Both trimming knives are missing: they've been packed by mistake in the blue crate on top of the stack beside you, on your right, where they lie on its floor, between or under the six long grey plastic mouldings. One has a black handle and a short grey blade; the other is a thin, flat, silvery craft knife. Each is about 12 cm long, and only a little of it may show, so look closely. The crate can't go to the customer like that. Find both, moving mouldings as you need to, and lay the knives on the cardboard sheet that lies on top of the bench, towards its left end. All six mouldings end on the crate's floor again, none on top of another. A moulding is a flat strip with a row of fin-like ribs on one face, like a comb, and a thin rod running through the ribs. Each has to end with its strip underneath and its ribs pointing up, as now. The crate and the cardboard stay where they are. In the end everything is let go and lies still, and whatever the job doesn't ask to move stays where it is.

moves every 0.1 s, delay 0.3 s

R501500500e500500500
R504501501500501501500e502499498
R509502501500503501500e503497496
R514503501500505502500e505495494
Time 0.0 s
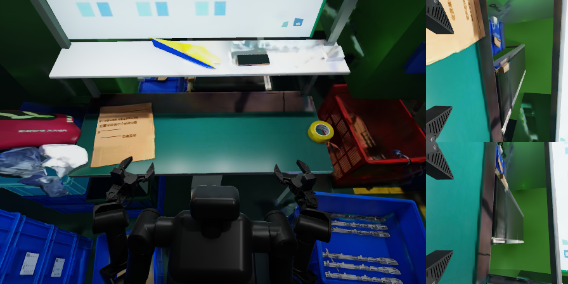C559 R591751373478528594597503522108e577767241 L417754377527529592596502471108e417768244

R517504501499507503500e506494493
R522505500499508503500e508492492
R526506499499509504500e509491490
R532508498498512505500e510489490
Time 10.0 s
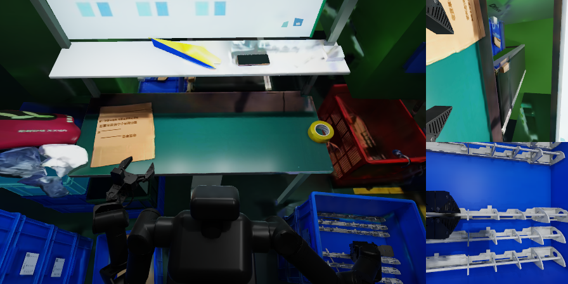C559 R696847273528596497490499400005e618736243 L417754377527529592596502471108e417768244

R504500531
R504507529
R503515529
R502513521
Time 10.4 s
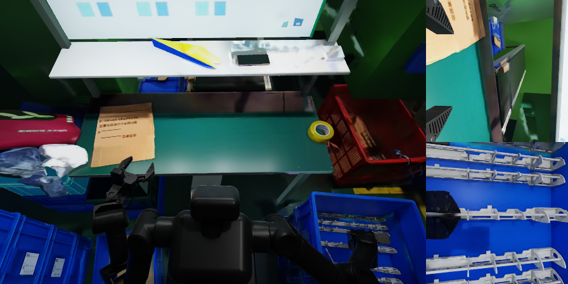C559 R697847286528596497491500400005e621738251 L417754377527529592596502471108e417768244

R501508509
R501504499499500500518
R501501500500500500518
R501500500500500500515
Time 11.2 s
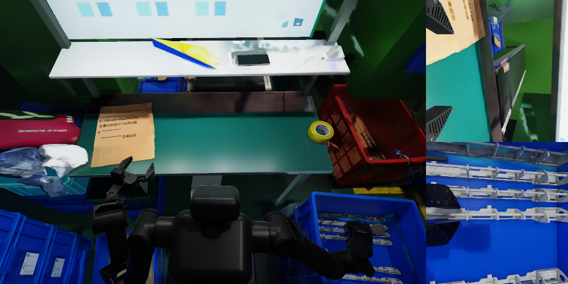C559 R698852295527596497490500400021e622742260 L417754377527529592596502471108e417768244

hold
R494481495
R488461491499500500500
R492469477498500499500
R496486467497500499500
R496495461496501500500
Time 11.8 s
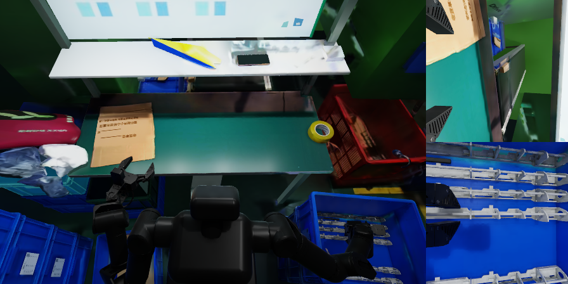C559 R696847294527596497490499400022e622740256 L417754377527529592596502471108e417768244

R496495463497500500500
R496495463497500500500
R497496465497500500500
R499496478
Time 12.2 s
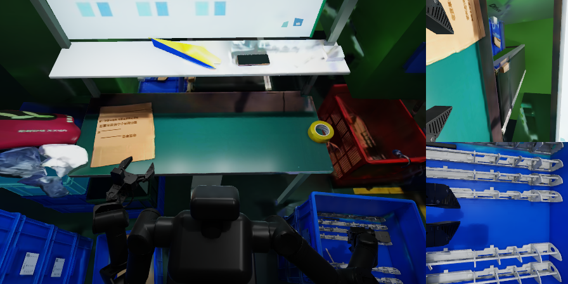C559 R693841282527596493490496401022e619735244 L417754377527529592596502471108e417768244

R499497482498500500500
R498497483
R498497482
R499497485498500500500
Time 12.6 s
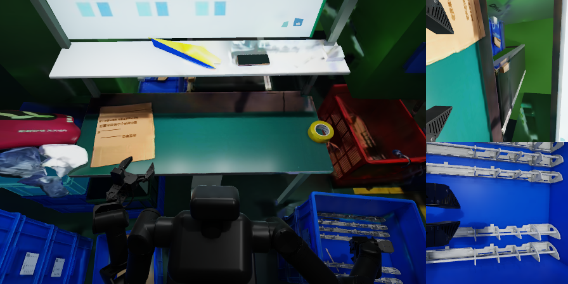C559 R692840271527596490490493401022e617733238 L417754377527529592596502471108e417768244

R500498489
R500498492
R500498492
R500498491
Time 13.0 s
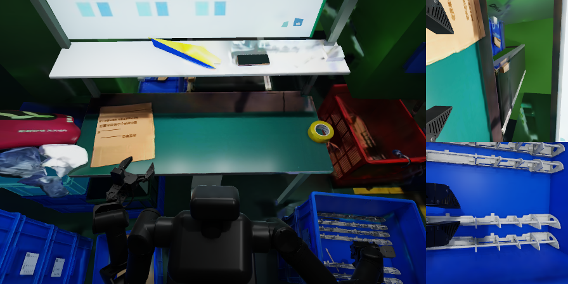C559 R691839265526596488490491401022e615731235 L417754377527529592596502471108e417768244

R500498492
R499498492499500500500
R500499495
R501499498
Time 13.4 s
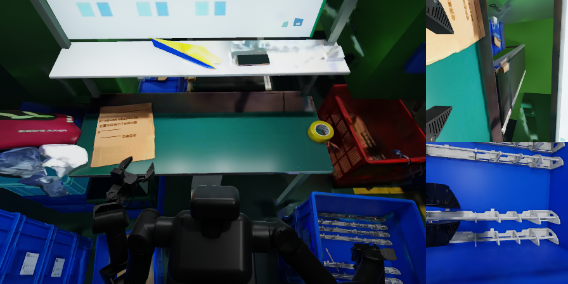C559 R691839262526596488490490401022e615730234 L417754377527529592596502471108e417768244

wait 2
R505512497
R508524496
R504520497
R504517499
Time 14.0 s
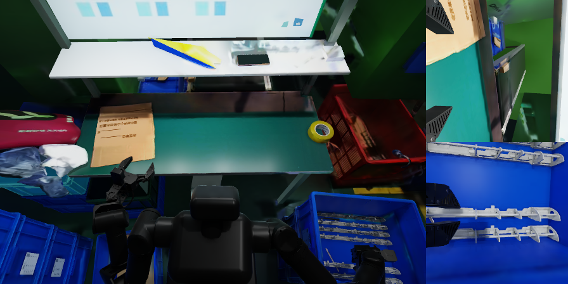C559 R692840260527596488491490401022e615731235 L417754377527529592596502471108e417768244

R505518499
R504517498
R503514498
R502507500499500500478
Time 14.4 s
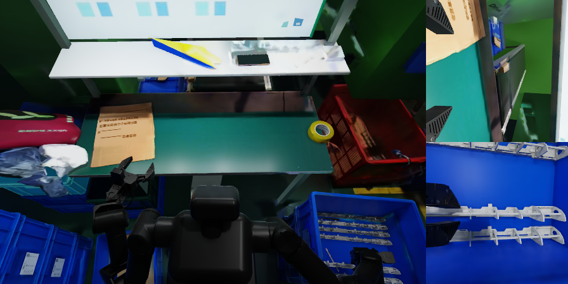C559 R694848259526596488491490401022e617734240 L417754377527529592596502471108e417768244

R500502501499500500478
R500500501500500500486
R500501501500500500495
R500501501500500500495
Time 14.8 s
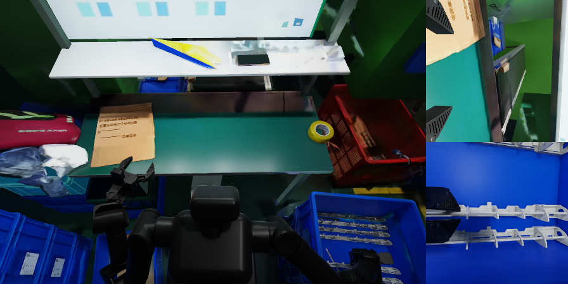C559 R695852258526596487491489401005e618736243 L417754377527529592596502471108e417768244

R500501500500500500495
R499491500
R499481500
R500485501
R501495500
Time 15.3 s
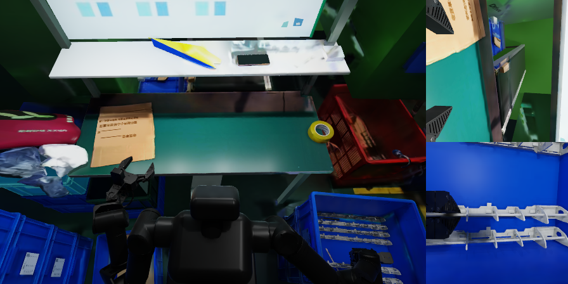C559 R695851258526596487491489401005e618736243 L417754377527529592596502471108e417768244

hold
hold
R501500515
R502501530
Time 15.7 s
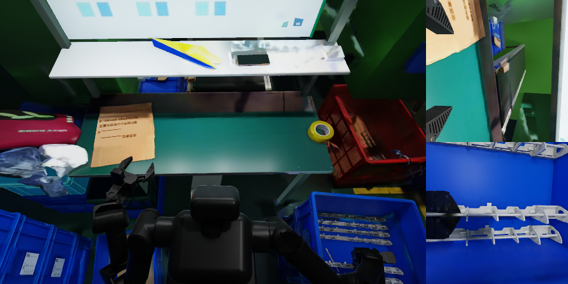C559 R695847258527595487491489401005e618734241 L417754377527529592596502471108e417768244

R503501535
R502501534
R502501535
R503500534
R503507532
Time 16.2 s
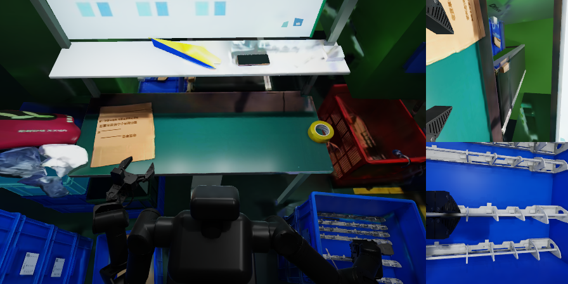C559 R696847268526595486491488401005e620735245 L417754377527529592596502471108e417768244

R502515531
R501511523
R501506511
R501506501
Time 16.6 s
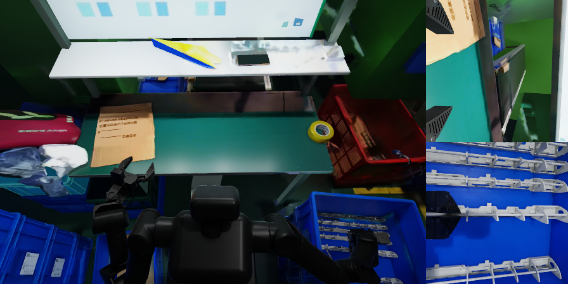C559 R697849280526596486490489401005e622738253 L417754377527529592596502471108e417768244

R500504500500500499518
R500501501500500499518
R499501500500500500515
R500500500500500500506
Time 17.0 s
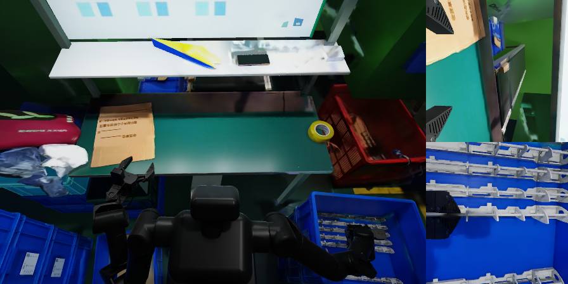C559 R697852285526596487491489401006e622741258 L417754377527529592596502471108e417768244

hold
hold
hold
hold
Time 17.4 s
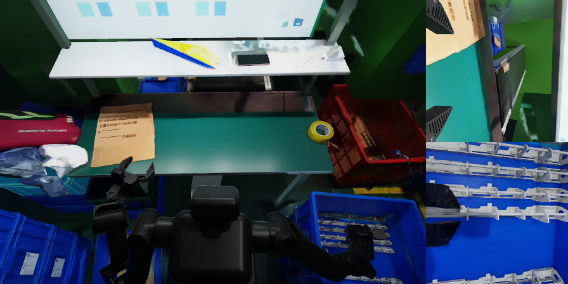C559 R697852285527595487490489401022e622740257 L417754377527529592596502471108e417768244

R496486502
R492471504
R492465505501500500493
R492465504501500500493
R495479502501500500494
R499493501
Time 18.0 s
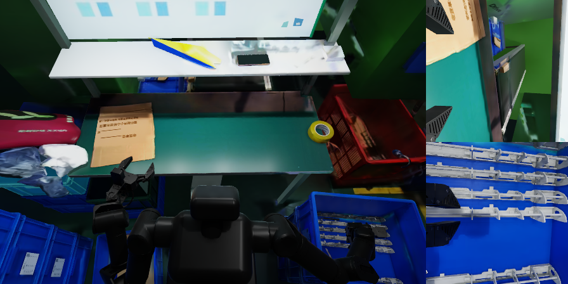C559 R695845286526595486490489401021e622738253 L417754377527529592596502471108e417768244

hold
hold
hold
R500500500500500499500e499500499
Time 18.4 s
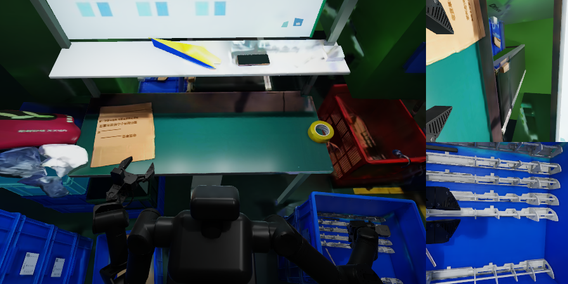C559 R693837287527596487490490401015e621736247 L417754377527529592596502471108e417768244

R503500501500498498500e499500499
R507500502500496497500e499500499
R511500504501494495500e499500498
R514500507502491493500e499500497
R515499508502489493500e498499496
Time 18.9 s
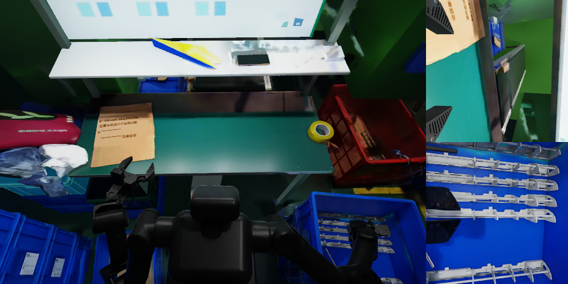C559 R694837287529595488492490401015e621736247 L417754377527529592596502471108e417768244

R515498509502487492500e498499496
R515497512502485492500e498499495
R515496514502484492500e498499495
R513495516502482492500e497499494
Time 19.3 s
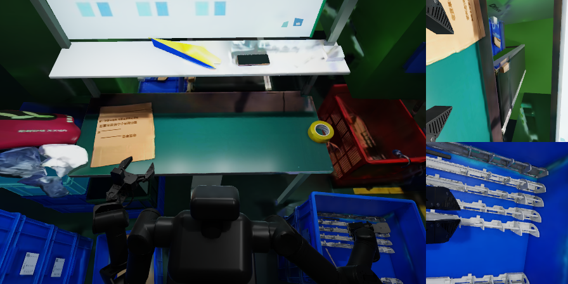C559 R702837291541591498508494401015e620735246 L417754377527529592596502471108e417768244

R509495517502479492500e497499493
R504495518501477493500e497498492
R500496518500477494500e497498493
R495497517499476495500e497498493
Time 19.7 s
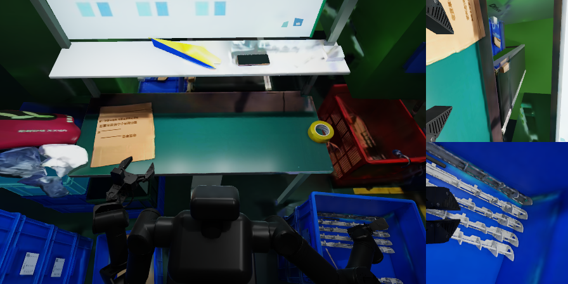C559 R707835298550586511531494405015e619735244 L417754377527529592596502471108e417768244

R489499515497474496500e497498493
R484501512496474498500e497498493
R480503508495474500500e497498493
R477505502493474501500e497497493
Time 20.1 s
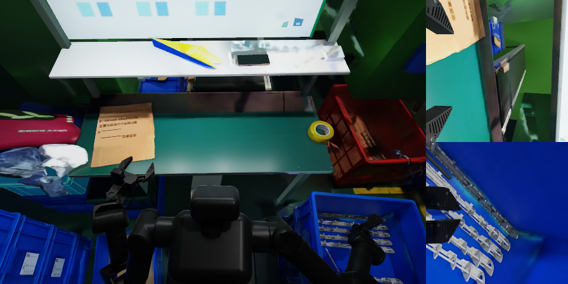C559 R707833306549582529563490423015e618734241 L417754377527529592596502471108e417768244

R474507497491475501500e497497493
R472508491490475502500e496497493
R471509485489476504500e496497493
R473509479488479504500e497497493
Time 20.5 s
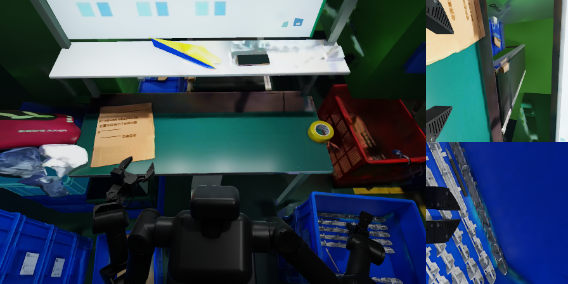C559 R698835309535585539588485454015e617733238 L417754377527529592596502471108e417768244

R475508476487480504500e497497494
R476507471486482505500e497497494
R479505469486484505500e497497494
R482502467486485504500e497497494
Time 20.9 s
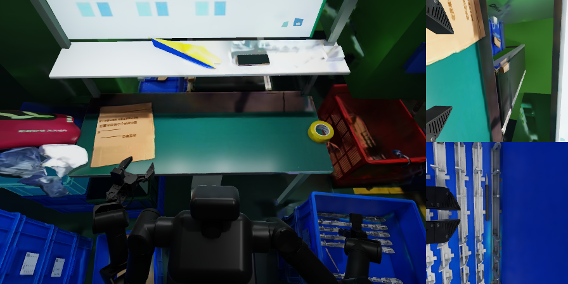C559 R686839302517593533598485490015e615732236 L417754377527529592596502471108e417768244

R485500467486487504500e497497494
R487499468487489504500e497498495
R490498471488491503500e498498496
R491497474489493502500e498498496
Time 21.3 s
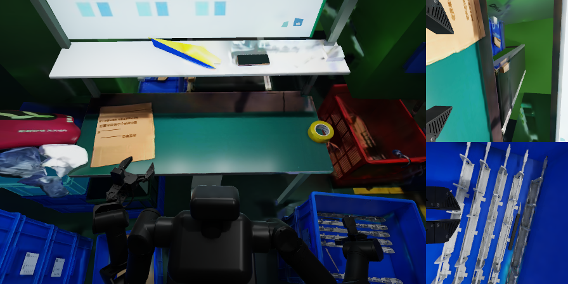C559 R677840288504599514598494516015e614731233 L417754377527529592596502471108e417768244

R493496478491494502500e498498497
R495496482493495502500e499498498
R497497486494497501500e499499498
R498498493497498501500e499500499
